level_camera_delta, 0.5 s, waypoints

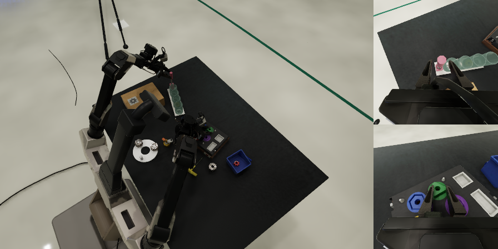R 120 986 610, 86 41 30, 32 2 -95, 31. L -112 886 962, 80 59 5, 8 -2 -100, 44. Camera 1038, -1 84 55, 100 1 0

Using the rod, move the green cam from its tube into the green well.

R499504499499499500512 L453491482500501500490
